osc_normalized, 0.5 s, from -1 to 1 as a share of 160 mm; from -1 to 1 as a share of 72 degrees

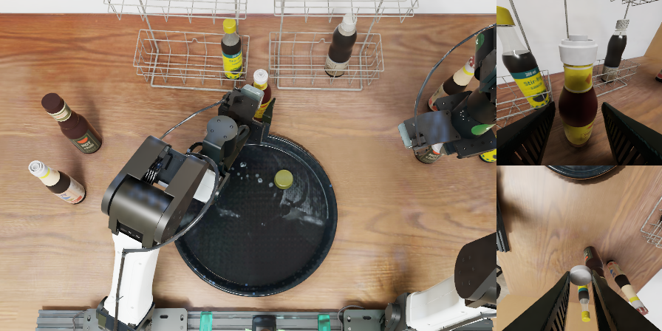R 313 -310 217, 2 -1 -100, 97 26 2, 30. L 472 13 93, 88 -45 -18, -45 -89 0, 66. Camera 28 30 896, 34 1 -94, 0 -100 0

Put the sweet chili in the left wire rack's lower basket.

[0.000, 0.000, 0.000, 0.000, 0.000, 0.000, 0.43, 0.020, -0.008, -0.006, 0.000, 0.000, 0.000, -0.42]
